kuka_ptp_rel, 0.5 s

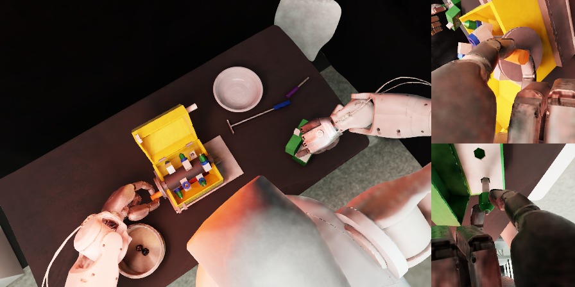R joints 31 -97 19 110 -143 -36 32, 199 -339 72, 0 9 -100, -55 -83 -7, 14, tips -48 -82 193, -46 -103 195, -28 -77 96, -8 -81 89, 10 -88 81. L joints 58 -71 19 112 -71 18 -16, 370 128 132, -30 -57 -76, 93 0 -37, 14, tips -49 81 192, -48 104 192, -29 79 95, -10 81 92, 9 87 81. Camera 188 45 1038, 22 -17 -96, -61 -79 0

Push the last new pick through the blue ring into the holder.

R: PTP_REL {A1 -6.86, A2 -3.00, A3 6.93, A4 1.86, A5 2.04, A6 -0.81, A7 -0.20}
R: GRIP(0.0)
L: GRIP(0.0)
